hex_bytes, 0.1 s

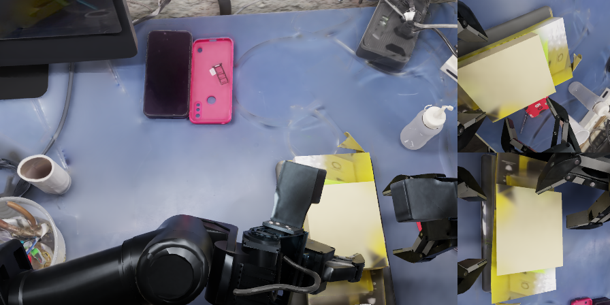R 249 770 118, -43 90 -4, -8 0 100, 81. L 139 754 75, 52 82 21, 82 -43 -38, 91. Camera 860, 0 96 28, 100 0 0

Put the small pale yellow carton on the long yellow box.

80B8017E87FA7FE7F73F281380F7E97FC807803286
